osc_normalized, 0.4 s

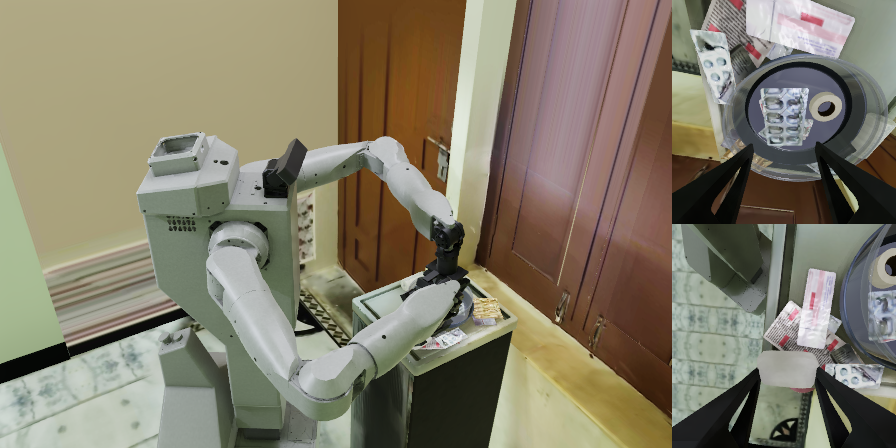R 488 -184 60, -24 26 -94, 75 66 -1, 61. L 569 -22 82, 6 3 -100, -69 72 -2, 73. Base. Head -6 47. Camera 311 -1475 1309, -3 82 -56, 100 4 0

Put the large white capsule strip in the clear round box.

[0.006, 0.014, 0.030, 0.007, -0.024, 0.008, -0.26, -0.196, 0.255, 0.068, 0.012, 0.025, -0.020, -0.60, 0.000, 0.000, 0.000, 0.000, 0.000]
